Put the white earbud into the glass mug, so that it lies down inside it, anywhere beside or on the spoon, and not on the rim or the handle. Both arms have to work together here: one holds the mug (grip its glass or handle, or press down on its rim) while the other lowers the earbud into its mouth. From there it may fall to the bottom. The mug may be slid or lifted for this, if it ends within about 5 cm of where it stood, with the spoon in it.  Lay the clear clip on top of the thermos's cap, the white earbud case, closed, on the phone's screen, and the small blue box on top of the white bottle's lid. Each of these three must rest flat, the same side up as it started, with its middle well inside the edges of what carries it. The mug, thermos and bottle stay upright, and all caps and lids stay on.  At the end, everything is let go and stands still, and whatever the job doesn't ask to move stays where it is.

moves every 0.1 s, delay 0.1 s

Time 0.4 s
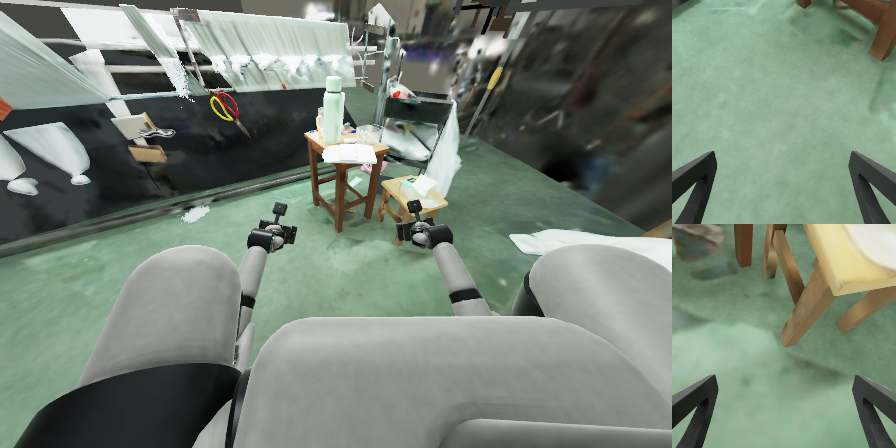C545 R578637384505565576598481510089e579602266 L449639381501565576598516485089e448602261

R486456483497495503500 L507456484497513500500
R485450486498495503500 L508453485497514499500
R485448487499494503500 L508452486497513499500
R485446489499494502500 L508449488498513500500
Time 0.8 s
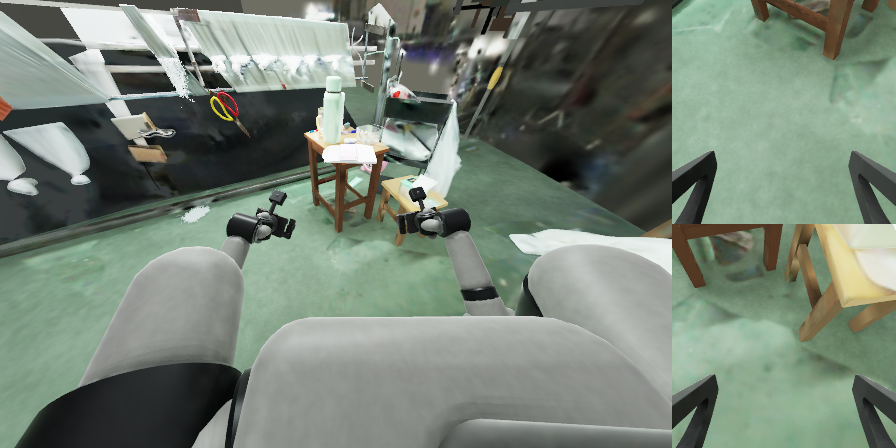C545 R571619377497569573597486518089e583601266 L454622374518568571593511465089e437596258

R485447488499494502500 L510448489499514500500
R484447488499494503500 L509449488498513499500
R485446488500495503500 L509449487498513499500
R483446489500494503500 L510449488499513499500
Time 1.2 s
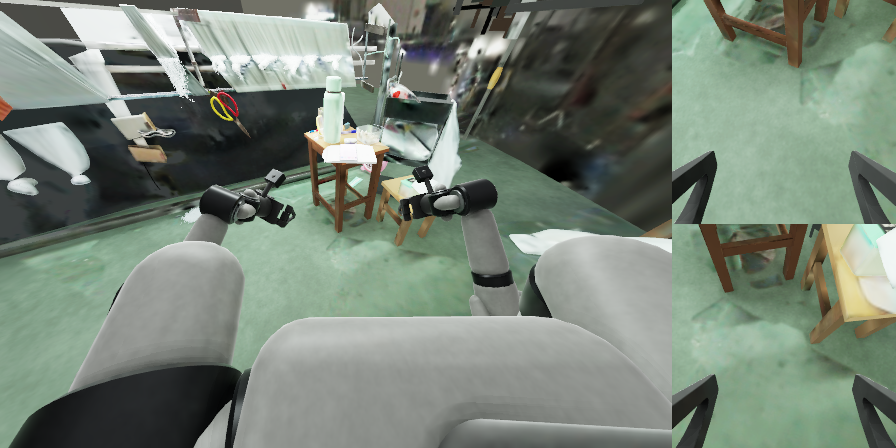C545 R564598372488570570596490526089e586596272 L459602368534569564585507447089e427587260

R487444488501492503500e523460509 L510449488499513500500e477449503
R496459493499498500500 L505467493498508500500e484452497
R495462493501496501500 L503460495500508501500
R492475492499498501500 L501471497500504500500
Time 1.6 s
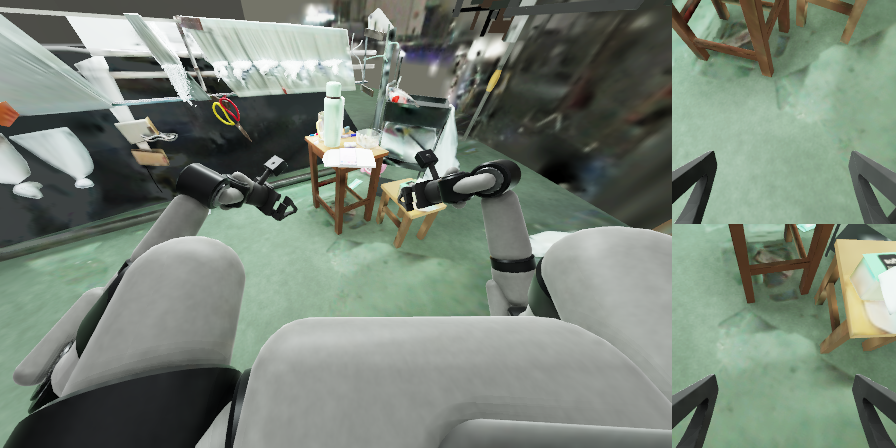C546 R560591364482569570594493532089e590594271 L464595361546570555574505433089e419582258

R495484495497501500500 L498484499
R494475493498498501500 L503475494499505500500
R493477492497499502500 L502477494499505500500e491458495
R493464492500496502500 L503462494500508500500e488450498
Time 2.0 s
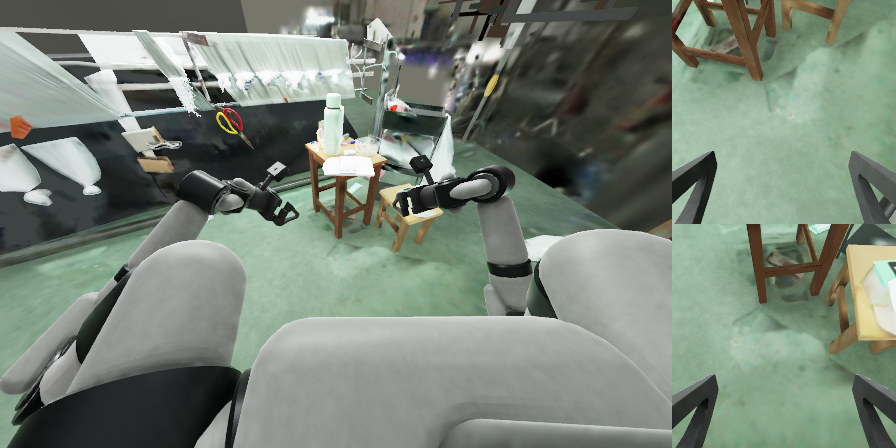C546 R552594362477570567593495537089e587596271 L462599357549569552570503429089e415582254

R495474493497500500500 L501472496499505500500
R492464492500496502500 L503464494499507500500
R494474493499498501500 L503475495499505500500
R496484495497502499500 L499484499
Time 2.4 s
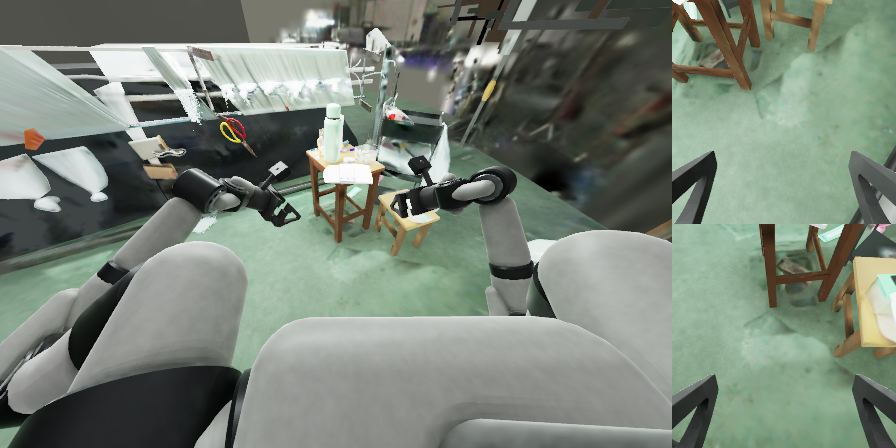C545 R552589365474570567592497539089e588592275 L467593362556569545561502421089e413573262

R495475493499499501500 L503474495499505499500
R491476492497499502500 L502478495498504499500e493457497
R492463492500496502500 L504462494499507500500e490449500
R494473493497500500500 L500473497499504501500
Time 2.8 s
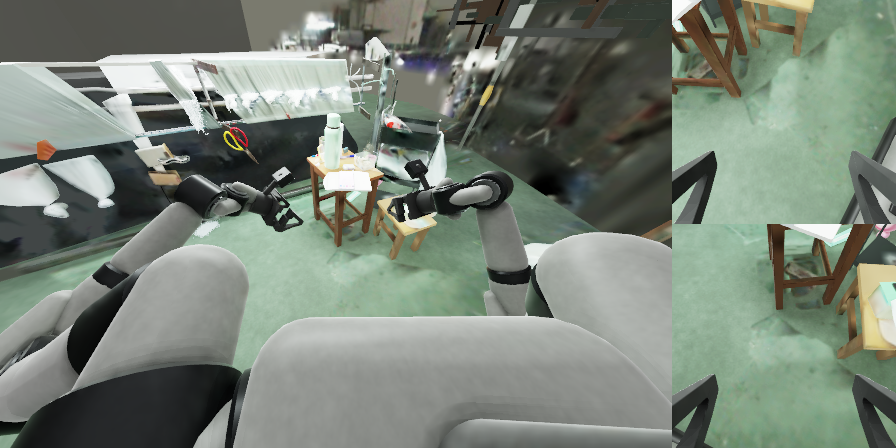C545 R549592363471570565591499542089e588594274 L469598359560569540556499417089e412573259

R497485496497501499500 L498482501
R500495498497502499500 L497492502
R499496498e501498499 L496496501e499495500
Re503504500 L496497502e498501502
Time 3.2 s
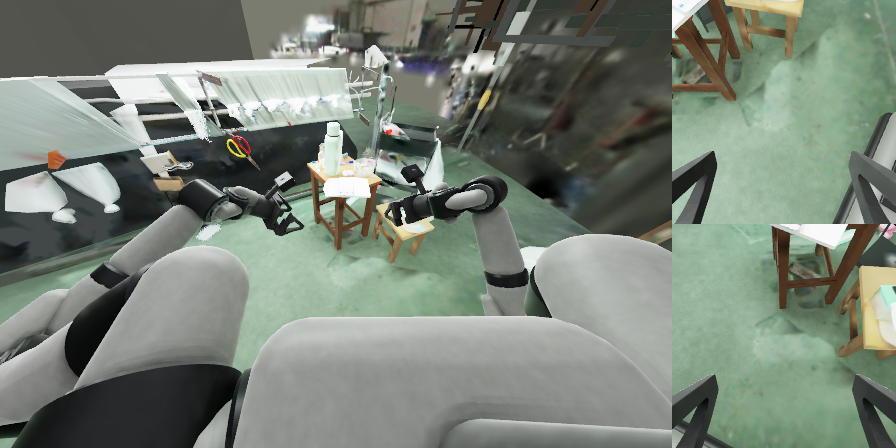C546 R551596361471572564591499542089e590597271 L473602357562569537552499415089e414572258

R501501499e503506500 L497499502e498503502
R501502499e503508500 L497500502e498504502
R501503499e503508500 L498500502e498505502
R501502499e503508501 Le498505502
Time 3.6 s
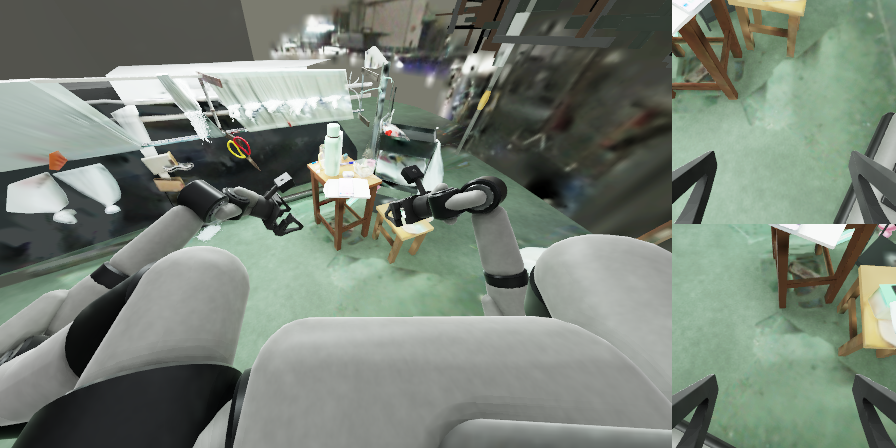C546 R549598356472572564591499541089e587598266 L470604353561569538553500415089e411574254

Re503507501 Le498505502
Re503507502 Le498504502
Re503507502 Le498504502
Re503507502 Le498505502
B505501500
B510501500
B514501500
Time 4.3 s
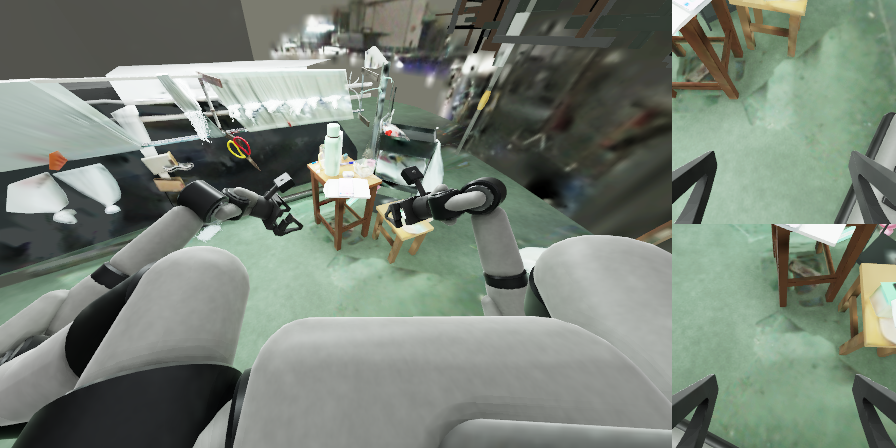C546 R549599356472572563591500541089e587598266 L470604354561569538553500415089e411574255

B518501500
B519502501
B519502501
B519502501
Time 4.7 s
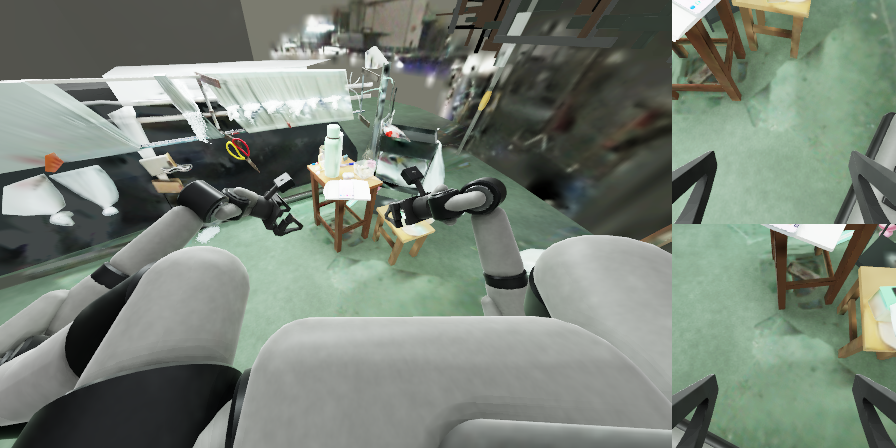C545 R552595362471572563591500542089e591595272 L473600358561569539554500416089e415570258

B519502500
B519502500
B519502500
B519502500
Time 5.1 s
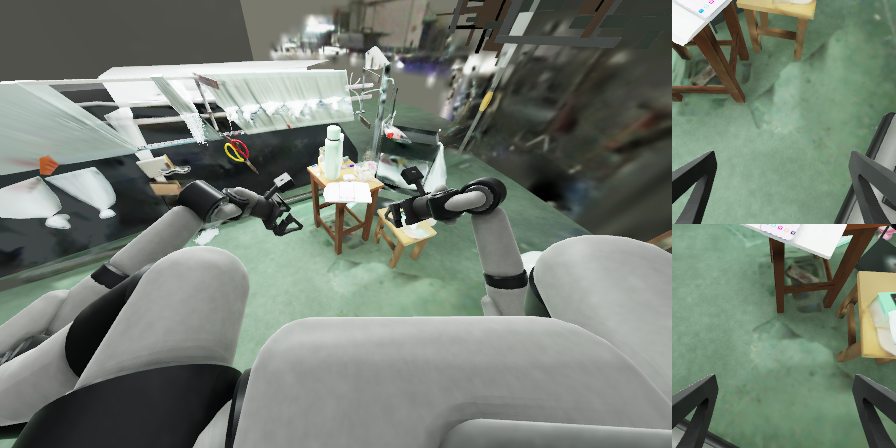C544 R550596361470572562590500543089e590595272 L471601357560569540555500417089e414571256

B519502501
B519502501
B519502500
B519502500
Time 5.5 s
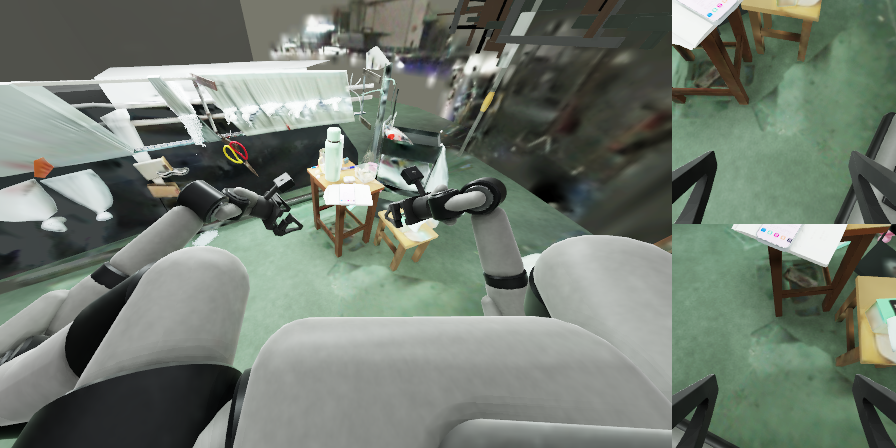C545 R548598361471572563591500542089e587597272 L469603358561569539554500416089e411572258

B519502500
B519502500
B519502501
B518502501
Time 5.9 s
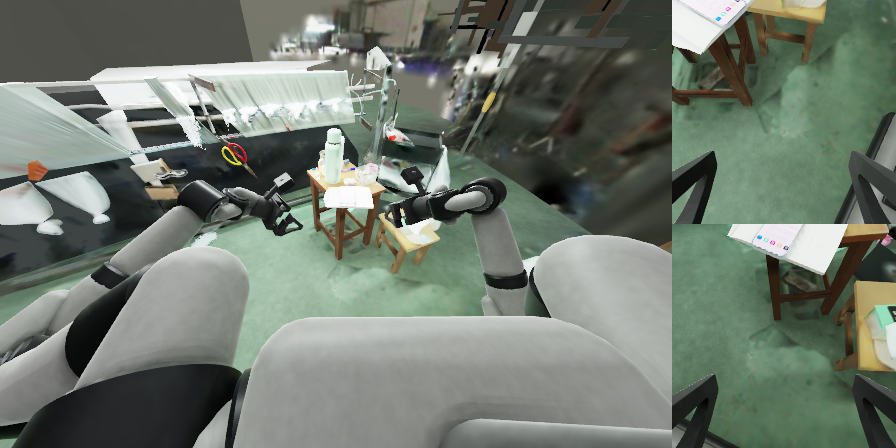C546 R549597358471572563591500542089e589597268 L470602354561569539554500416089e413572254

B518502500
B518502500
B519502500
B519502500
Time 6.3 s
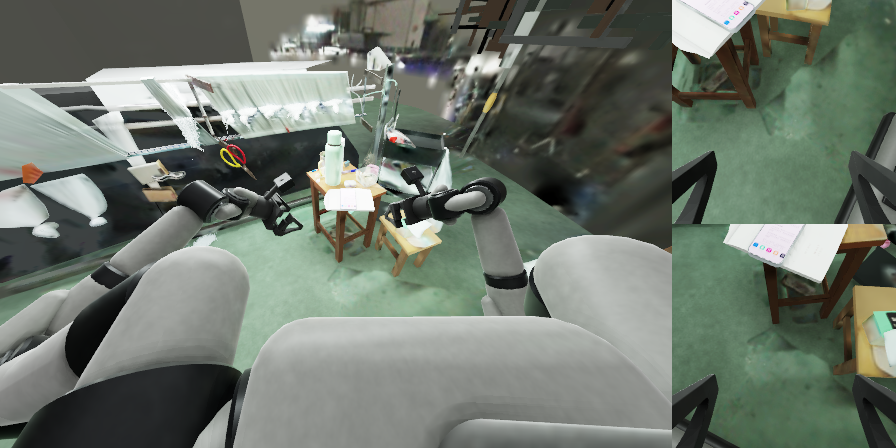C545 R548601359471572563591500542089e586600269 L469606356561569538553500415089e410575257

B519502500
B519502501
B519503501
B519503500
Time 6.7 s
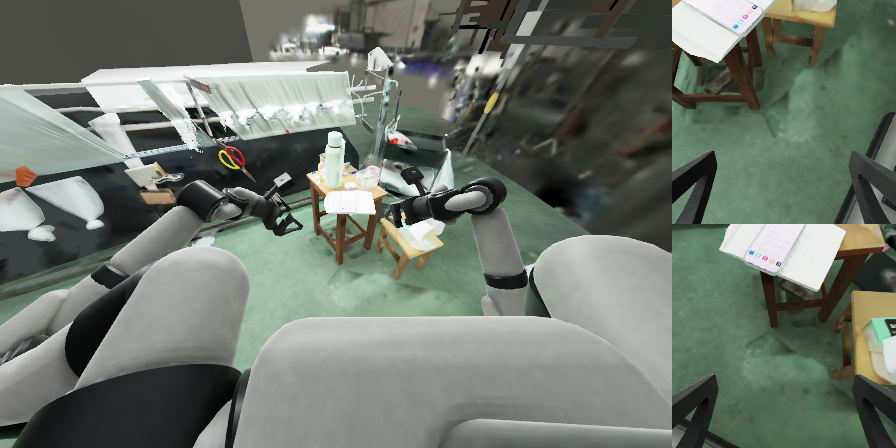C545 R549601354471572563591500542089e589600265 L470605351561569539554500416089e412575251

B519502500
B519502500
B519502501
B519502501
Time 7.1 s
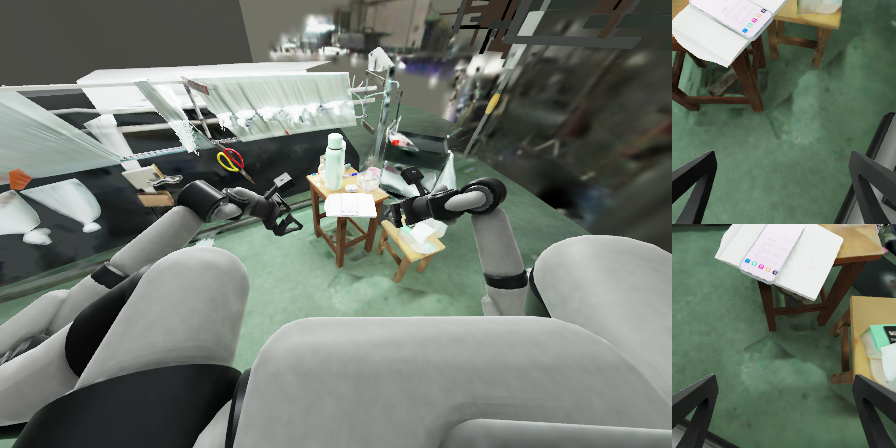C545 R548597360471572563591500542089e588597271 L469602357561569539554500416089e411572256

B519502500
B519502500
B519502501
B519502501
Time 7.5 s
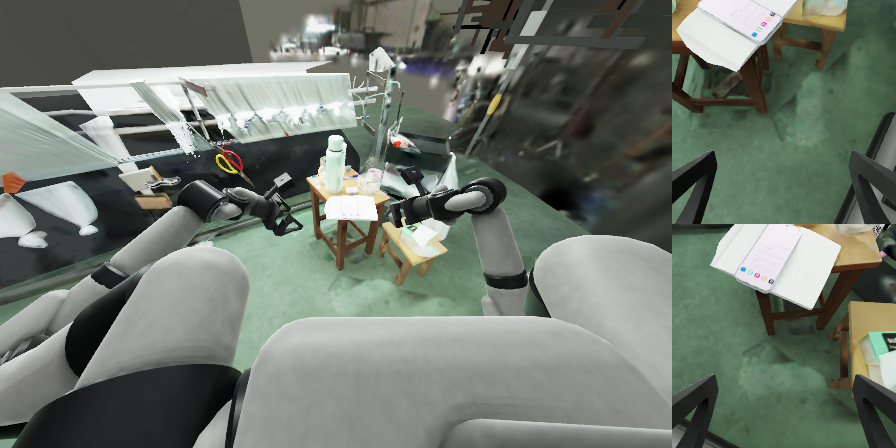C546 R553601362470572562590500543089e594600273 L474606357560569540555500416089e418576257

B519502500
B519502500
B519502501
B519502501
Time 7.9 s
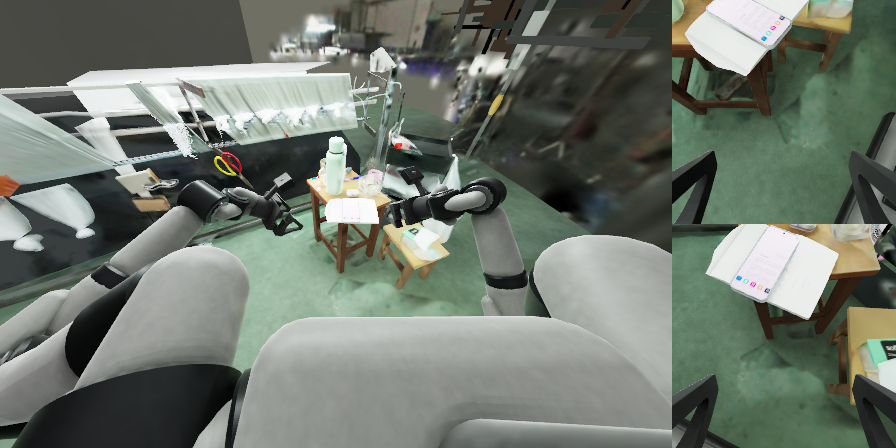C545 R550597360471572563590500543089e590596270 L471602356560569539554500416089e414572256

B519502500
B519502500
B519502501
B519502501
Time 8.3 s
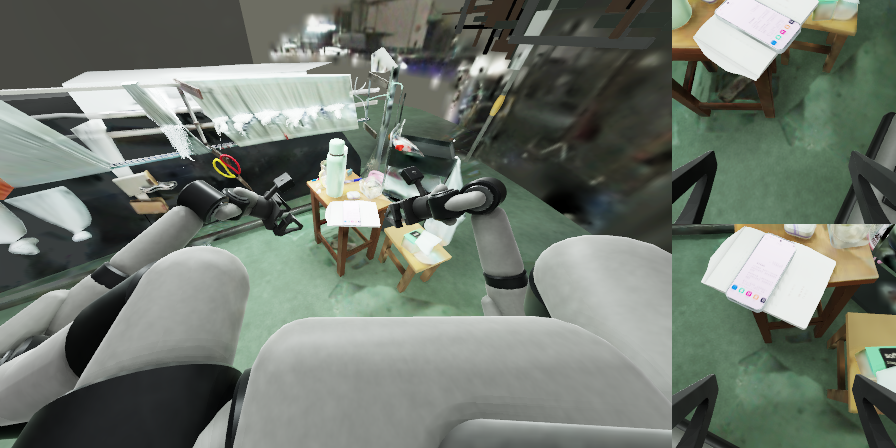C546 R549596359471572563591500542089e588596270 L470601356561569539554500416089e412571255

B519502501
B519502501
B519502500
B519502500
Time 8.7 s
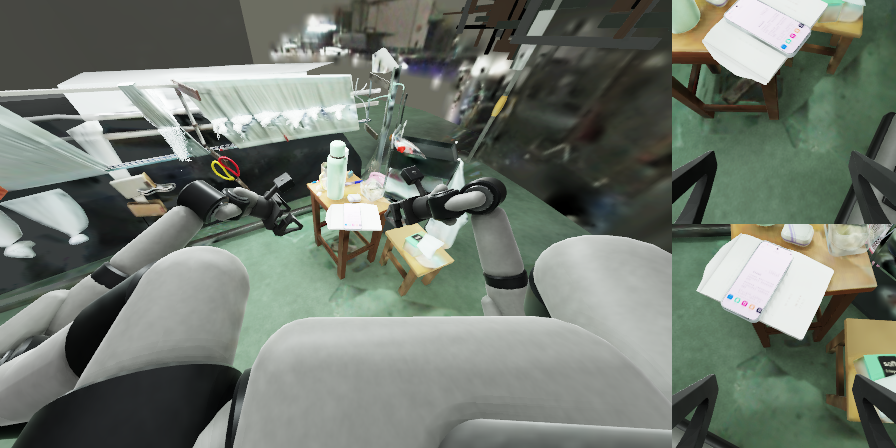C546 R549597360471572563591500542089e588596270 L470602357561569539554500416089e412572257

B518502501
B518503501
B519503500
B519502500
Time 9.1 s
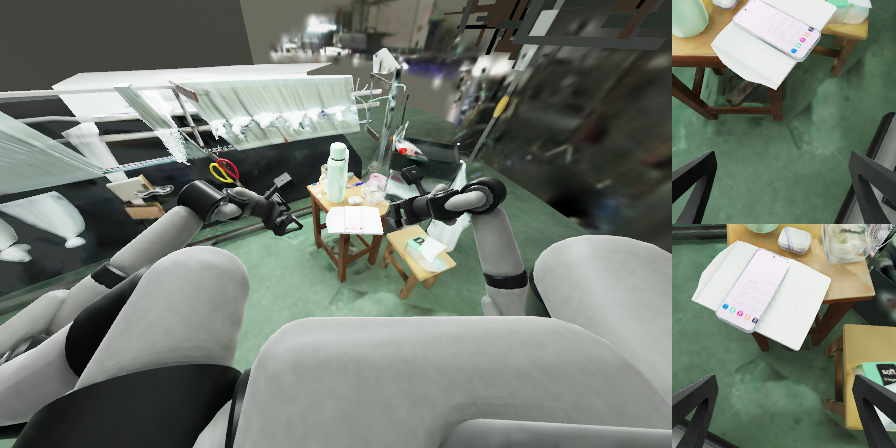C546 R551597360471572563591500542089e590597271 L472602357561569539554500416089e414572257

B519502500
B519502501
B519502501
B519502500
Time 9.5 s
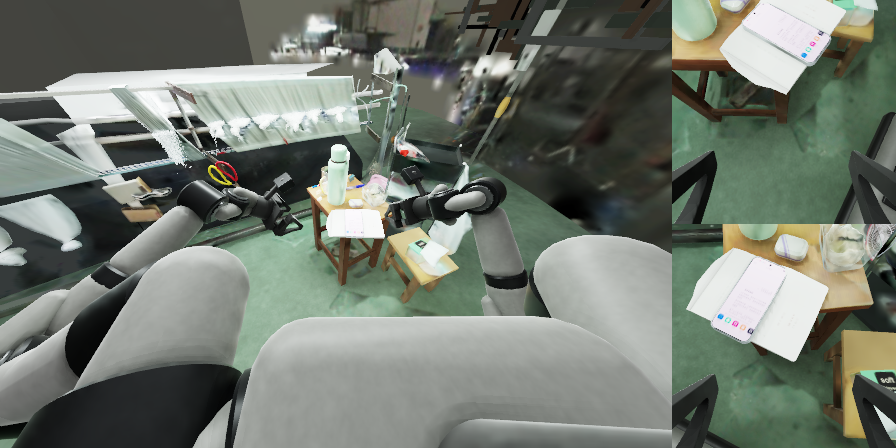C545 R552594359472572563591500541089e590593269 L473599357561569538553500415089e414569257

B519502501
B519502501
B519502500
B519502500
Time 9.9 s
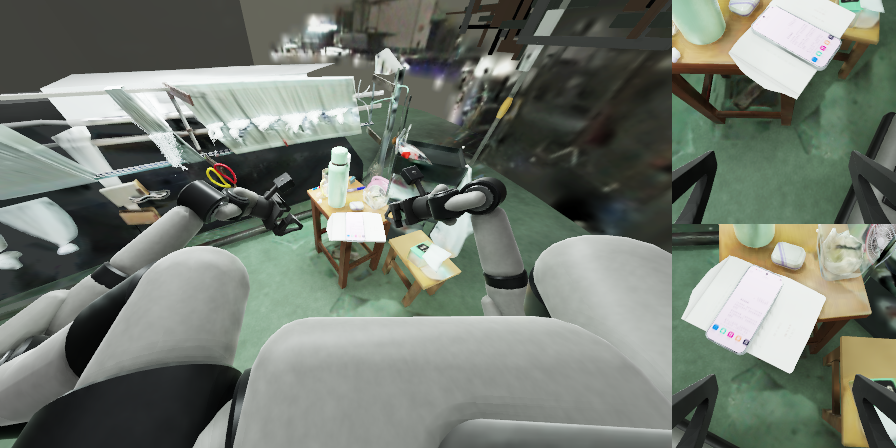C546 R548597361471572563590500543089e588597272 L469602357560569539555500416089e412572257

B519502501
B519502501
B519502500
B519502500
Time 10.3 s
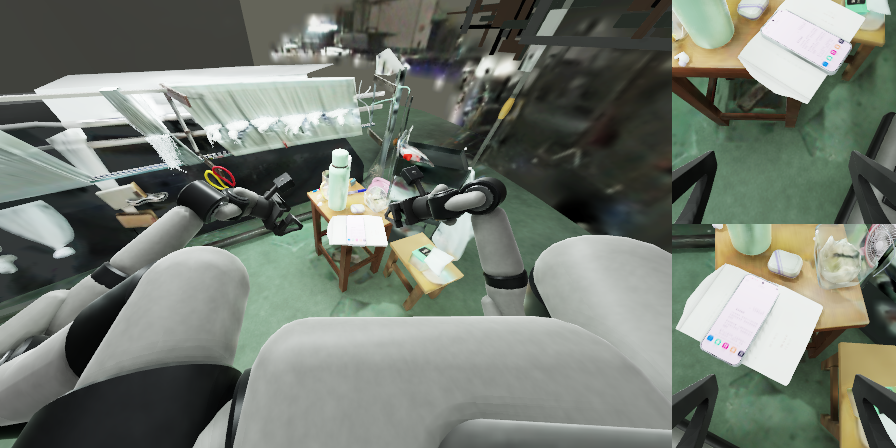C546 R549596359471572563591500542089e589596270 L470601356561569539554500416089e412571256

B519502501
B519502501
B519502501
B519502501
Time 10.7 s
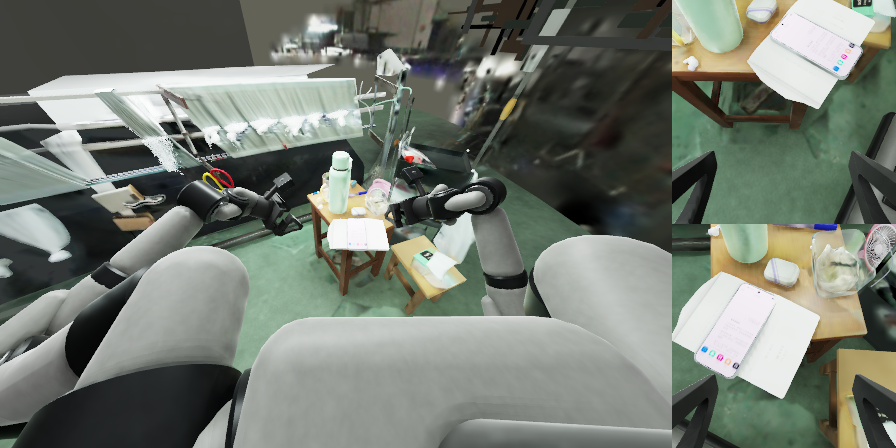C545 R549596360471572563590500543089e589596270 L470601356560569539555500416089e413571255

B519502500
B519502500
B519502500
B518502500
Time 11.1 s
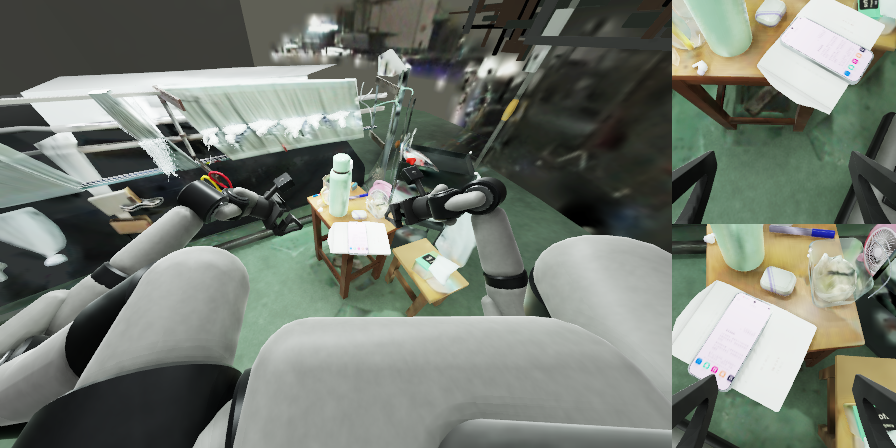C545 R554596358471572563591500542089e593596268 L475601355561569539554500416089e417571254

B518503501
B518503501
B519502501
B519502500
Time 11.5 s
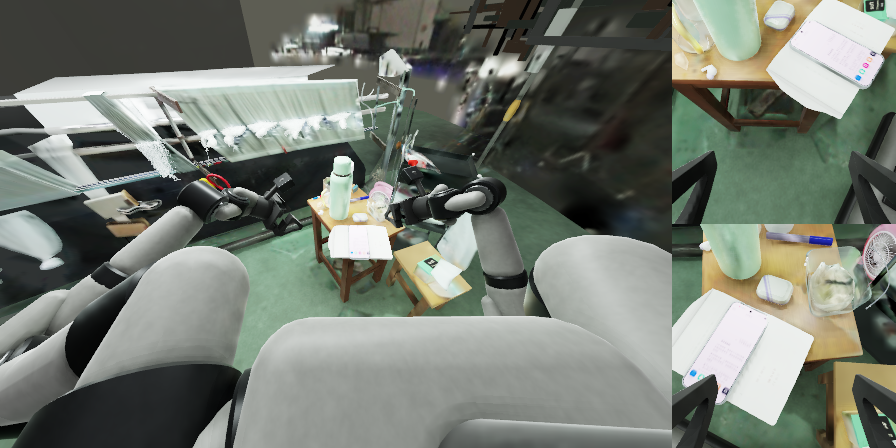C545 R551599356471572563591500542089e590598267 L472603353561569539554500416089e414573253

B519502500
B519502501
B519502501
B519502500
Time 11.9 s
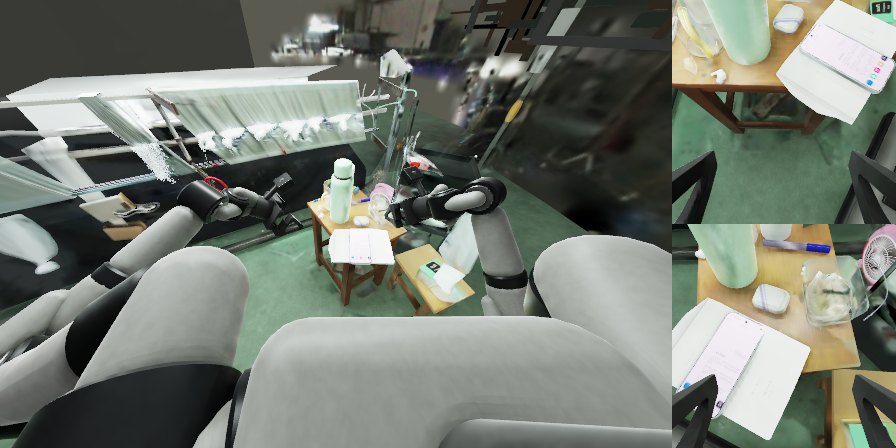C545 R547598360471572563591500542089e587597271 L469603357561569539554500416089e411572257

B519502500
B519502501
B519502500
B519502500
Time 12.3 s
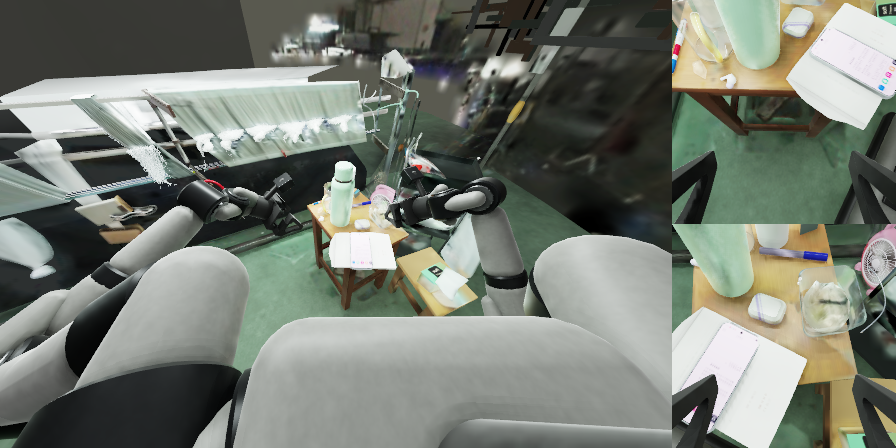C545 R552593363471572563590500543089e592593274 L473598360560569539554500416089e416568259

B519502501
B519502501
B519502500
B519502500
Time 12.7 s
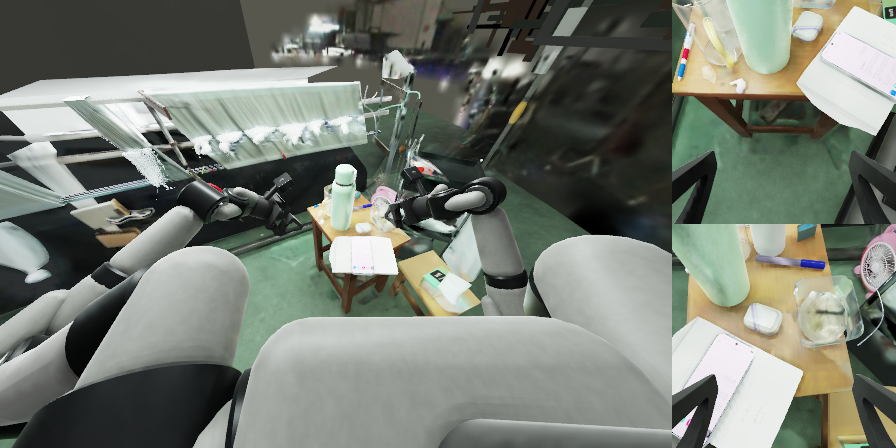C545 R549597359471572563590500543089e589597269 L470602355560569539554500416089e413572255

B519502501
B519502501
B519502501
B519502500
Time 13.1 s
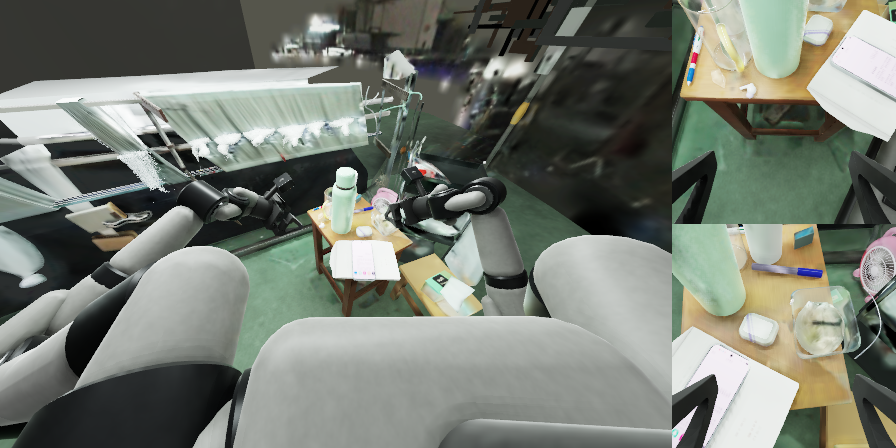C546 R549601359471572563591500542089e588601270 L470606356561569539554500416089e412576256

B519502500
B519502501
B519502501
B519502500
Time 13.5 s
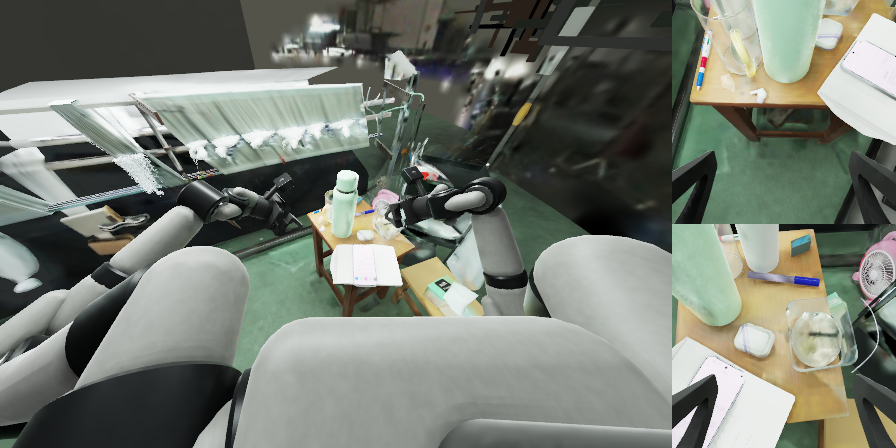C545 R547595361470572562590500543089e588595272 L468600357560569539555500416089e412570257

B519502500
B519502501
B519503501
B518503500
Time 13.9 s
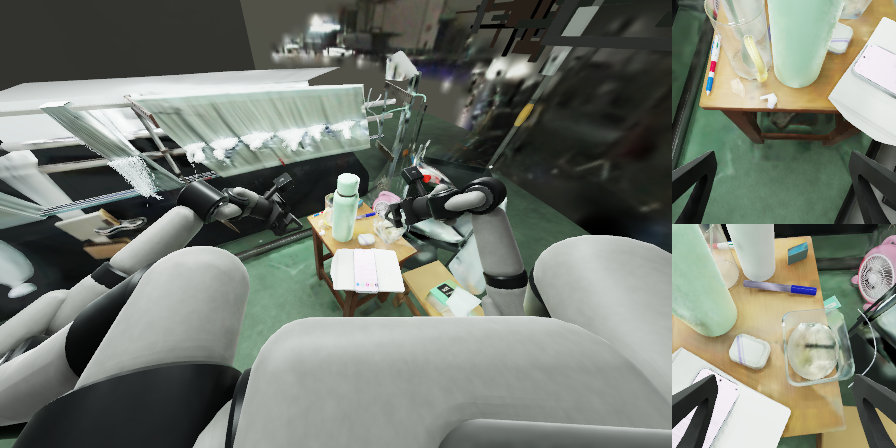C546 R555599358472572563591500541089e593598268 L476604356561569538553500415089e417574256

B518502500
B519502501
B519502501
B519502501
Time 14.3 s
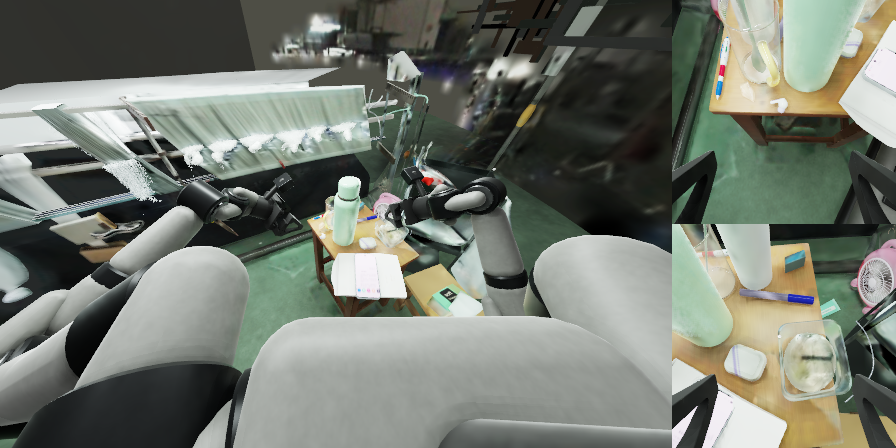C545 R549596360471572563591500542089e588596270 L470601357561569539554500416089e412571257

B519502500
B519502500
B514502501
B509502500
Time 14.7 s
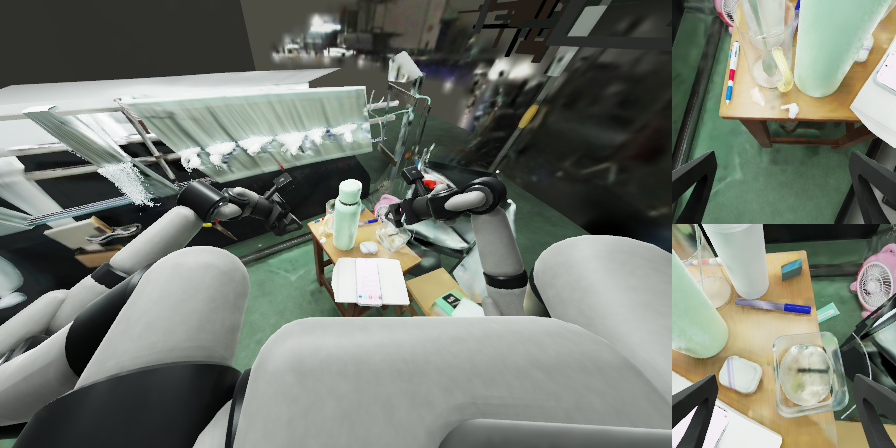C545 R544596359471572563591500542089e584595269 L465601356561569539554500416089e408571255

hold
hold
hold
hold
R493502508503493504460 L507506507501496499460
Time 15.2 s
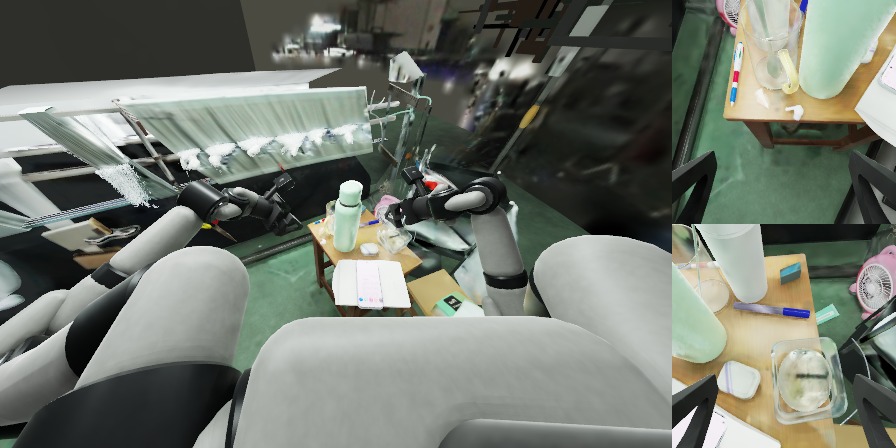C545 R547598361471572563590500543089e588596272 L468603357560569539555500416089e411573257

R487505515506487507460 L514514513501492499460
R490511516505484505460 L518515515501489498460
R490510515505484505460 L516509516502489499480
R488507515506484506461 L515508513502489499495e515516510
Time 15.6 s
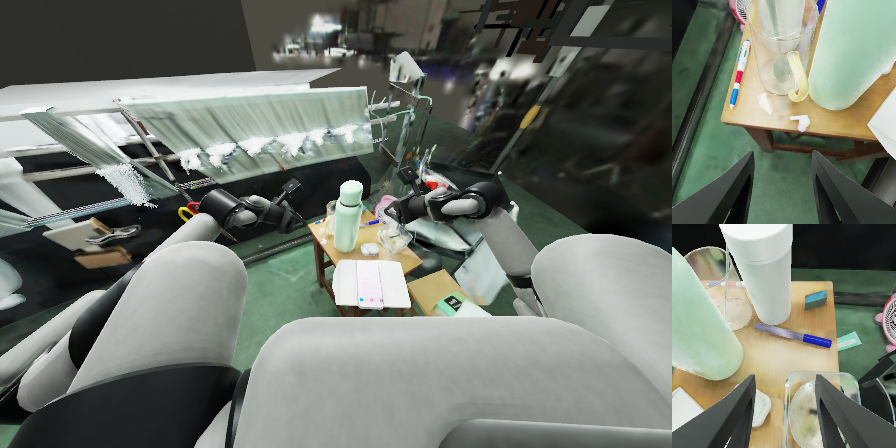C545 R541599367452563561581505558031e600587270 L473609361556569546563499423036e415578260

R486506514506484506478 L515509510501489499500
R485506513506484507500 L514509506501489499500
R485504512507484507500 L514509504502489498500
R485504511506484507500 L512510502502489498500
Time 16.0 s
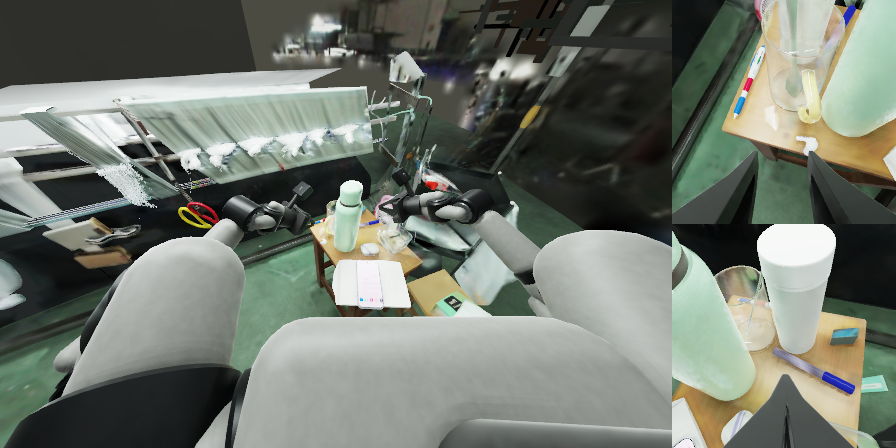C545 R535602372434553554567507574000e605581270 L478613365550568554573500432033e421585262

R484503510506484507500 L514513497500490498500
R483500511507484508500 L513511496500489498500e518517496
R481499509507484508500 L512510496501489498500e518516495
R488499506504491505500 L509507496500494499500
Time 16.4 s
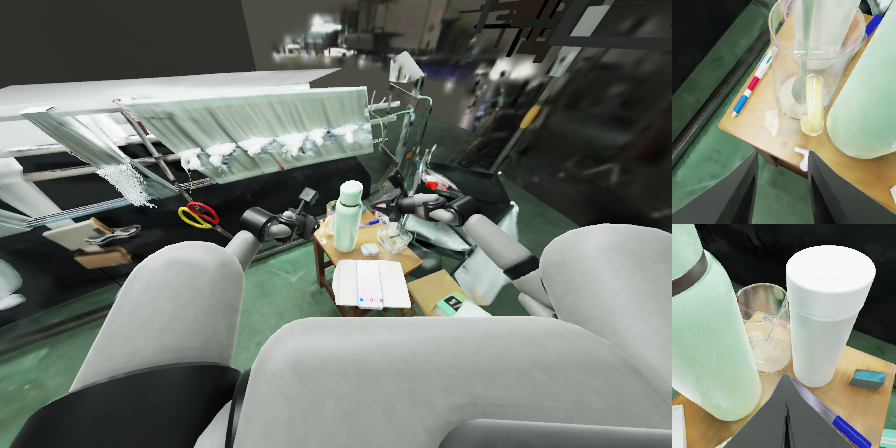C545 R527604376417539539544506589000e602581274 L482618365540566564585501447033e429594261

R489498505503492505500 L508506497500495499500
R488498505504490505500 L505505498501493499500
R489500505504490505500 L508507496500494499500
R492498503502494503500 L506506495499496499500
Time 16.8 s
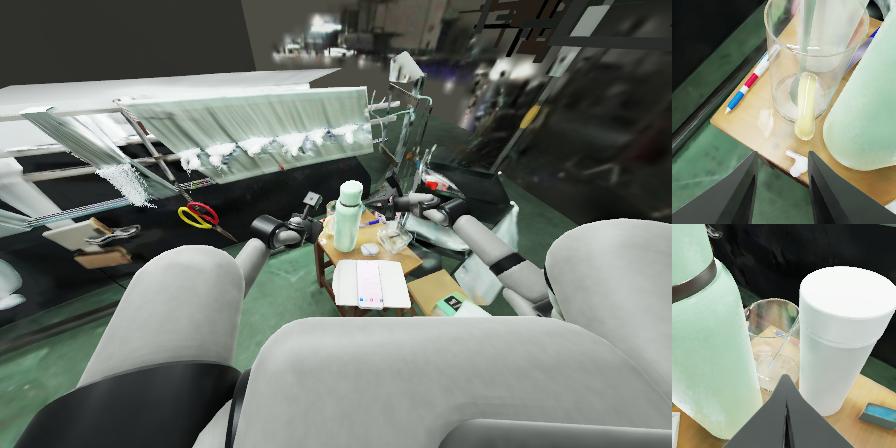C545 R523604378409531529532504595000e598583278 L485620364535565568589500454033e434598259

R493498503502495502500 L503503498500497499500
R493498502503494503500 L503504498501496500500
R492499502503493503500 L504504497501495500500e517512492
R491499502502493503500 L506504497500495499500e520513492
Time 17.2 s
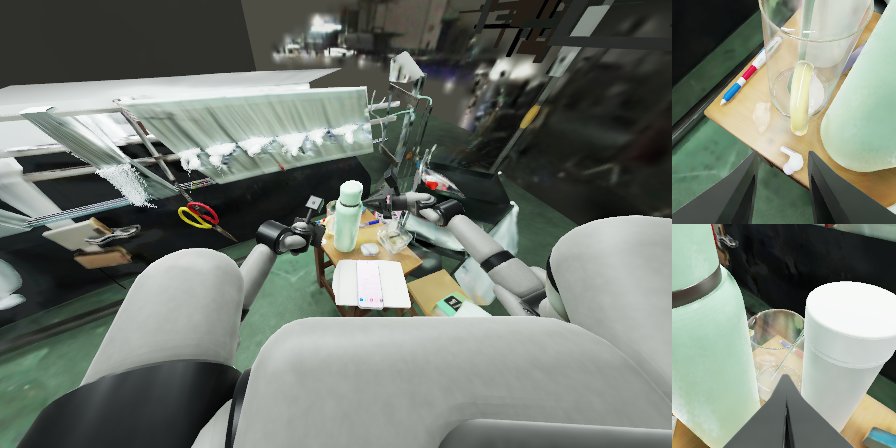C545 R521604379406526523524502597000e594584281 L485623364531564570591501459033e438601257

R491498503502493503500 L506504497500496498500
R494497502502496502500 L504503498
R497498501 L501501499
L501498500
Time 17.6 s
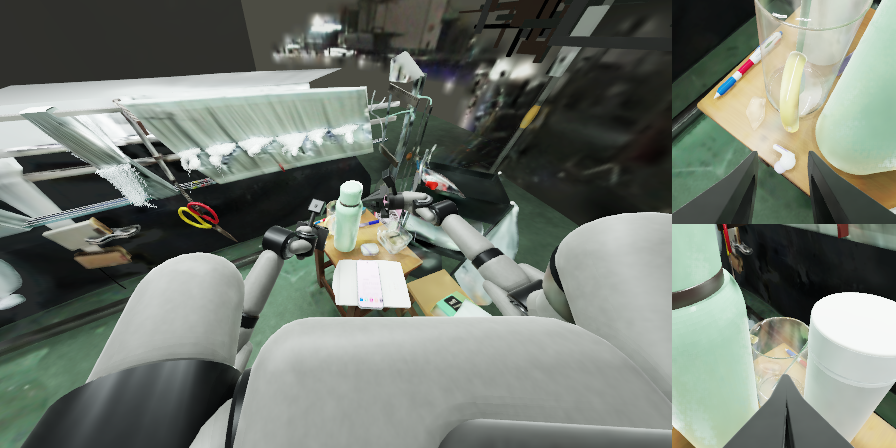C545 R518604380404523517517500598000e591584284 L487624363529564571593499463033e443604255

L501498500
hold
L501498500
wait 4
L503512505
L506524510
L504530508
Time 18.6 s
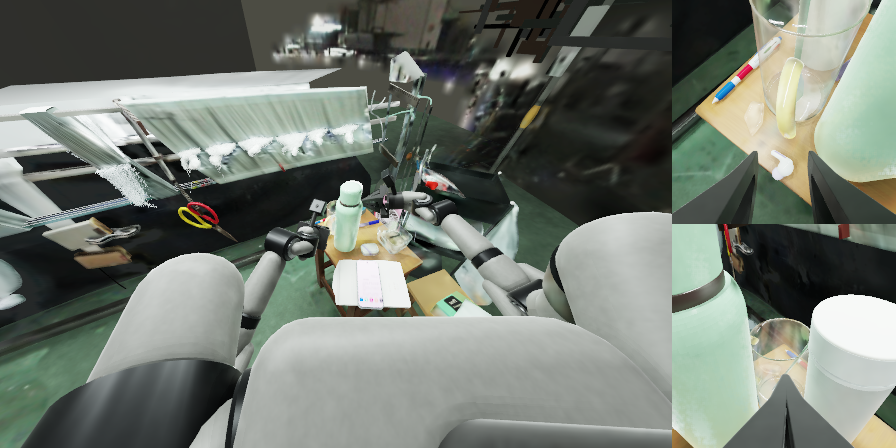C545 R518604380404522516517500599000e591584284 L488627364529563572593500463033e444605255

L502523505e510504498
L502515504e510505498
L503513502
L501513500
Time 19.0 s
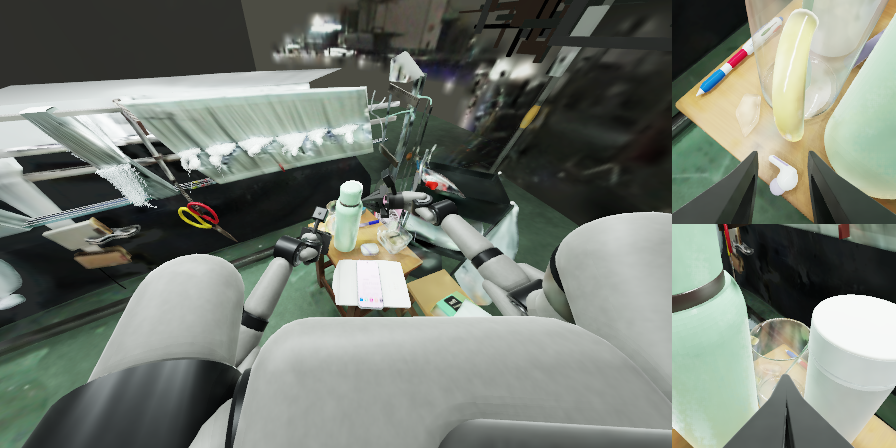C545 R518604380404522516517500599000e591584284 L489635366528563572593500464033e446606255

L501509500
L502507500
L502507501e507503499
L501505500499501500495e507503499
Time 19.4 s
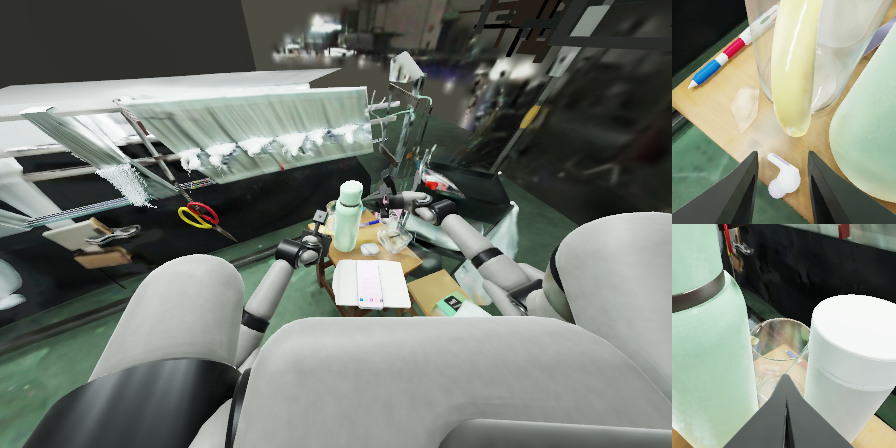C545 R518604380404522516517500599000e591584284 L489638367528563572593500464033e447606255

L501503499499500500495
L499502499499500500492
L499502500499500500492
L499503499498500500492
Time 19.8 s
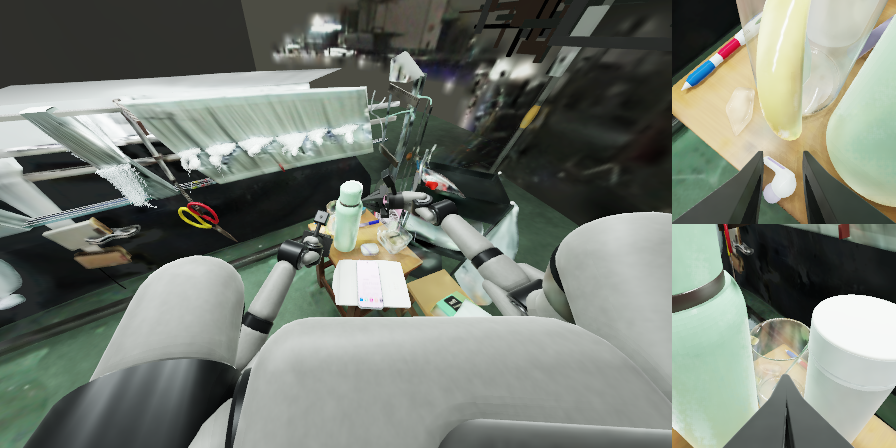C545 R518604380404522516517500599000e591584284 L490638367528563572593500463026e449607254

L499502499499500500492
L499502499499500500492
L499502499499500500495
L499502499499500500495
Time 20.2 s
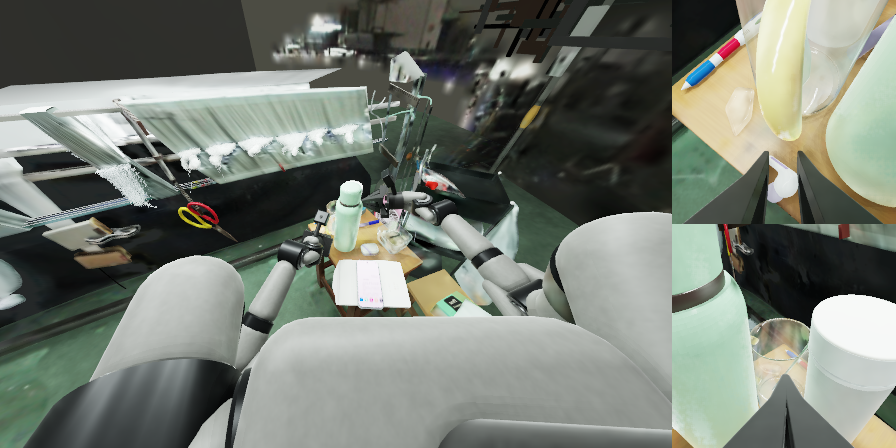C545 R518604380404522516517500599000e591584284 L490638367528563572593500463019e449607254

L498495498499500500506
L498489497
L498484498
L500480499
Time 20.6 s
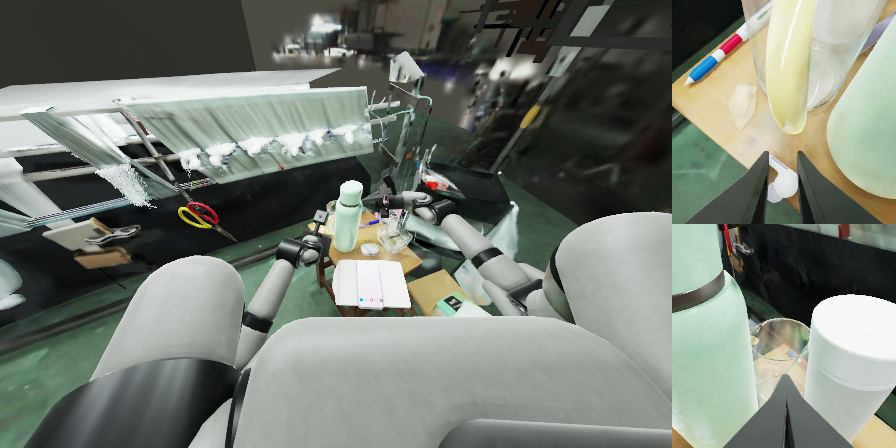C545 R518604380404522516517500599000e591584284 L489637366528565571593499463019e449607254

L499486500
L500492501
L499495501
L499496501
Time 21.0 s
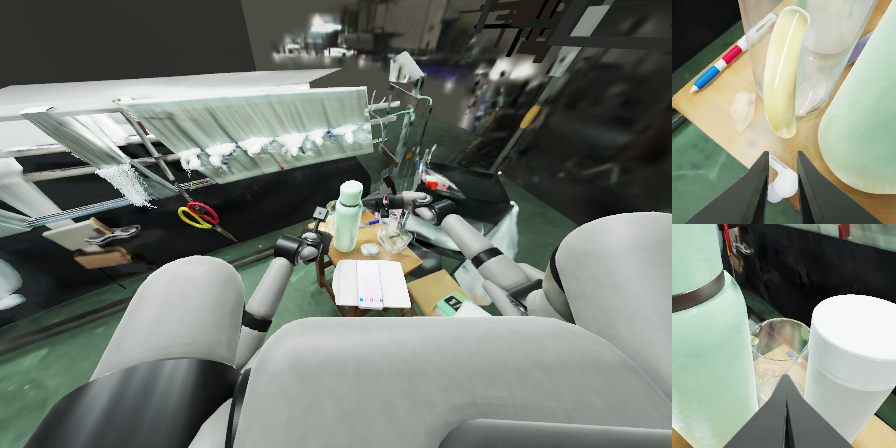C545 R518604380404522516517500599000e591584284 L490634365529564571593499463018e449607254

L499496502
L499495502
L500496501
L500497501
L500499501
L500499500
